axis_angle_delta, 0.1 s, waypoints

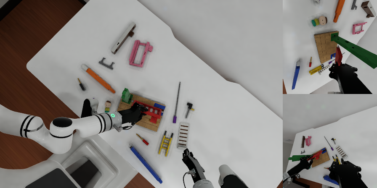R 341 -221 168, 32 37 -87, 3 -93 -38, 17. L 345 -7 109, 60 -36 -72, 80 35 49, 14. Camera 319 -14 843, 9 9 -99, 68 -73 0

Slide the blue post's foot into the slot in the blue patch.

right position: 0.1 -0.7 -0.2; rotation: -0.32 -0.45 0.83 1.7; gripper: 1.7
left position: 0.0 0.6 -0.8; rotation: 0.86 -0.24 -0.44 0.8; gripper: 0.0
